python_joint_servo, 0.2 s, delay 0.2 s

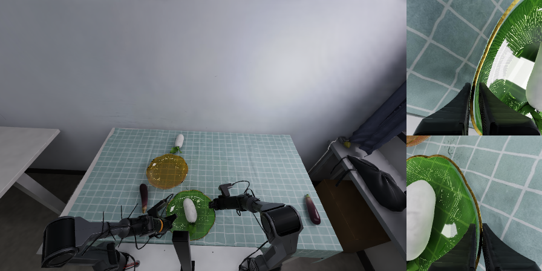R joints 16 96 -32 86 29 -82, 265 -104 38, 26 58 -77, 42 -79 -46, 6. L joints -58 78 -25 13 21 -105, 150 100 37, 27 -25 -93, 53 -77 36, 9. Camera -110 -38 927, 70 -1 -71, 3 -100 3
right.servo_j([0.273, 1.684, -0.558, 1.506, 0.503, -1.435])
right.gripper.move(0.006)
left.servo_j([-1.004, 1.365, -0.435, 0.233, 0.361, -1.836])
left.gripper.move(0.009)

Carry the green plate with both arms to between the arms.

right.servo_j([0.274, 1.707, -0.559, 1.505, 0.498, -1.432])
right.gripper.move(0.000)
left.servo_j([-0.999, 1.394, -0.424, 0.237, 0.327, -1.838])
left.gripper.move(0.000)
